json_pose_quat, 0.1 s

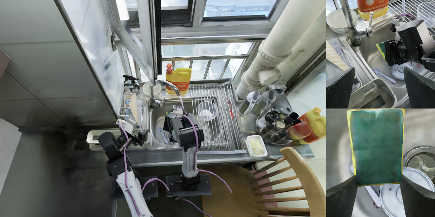R 363 -71 -71, 74 0 -68, -15 -98 -16, 59. L 232 91 209, 81 -57 -14, -58 -82 1, 69. Camera -114 -4 982, 50 -2 -87, -4 -100 0
{"right": {"position": [0.363, -0.071, -0.071], "rotation": [0.043, -0.910, 0.102, -0.400], "gripper": 0.059}, "left": {"position": [0.232, 0.091, 0.209], "rotation": [0.203, 0.722, -0.225, 0.622], "gripper": 0.069}}

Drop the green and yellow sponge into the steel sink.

{"right": {"position": [0.376, -0.063, -0.084], "rotation": [0.059, -0.904, 0.108, -0.409], "gripper": 0.049}, "left": {"rotation": [0.204, 0.722, -0.225, 0.622], "gripper": 0.071}}
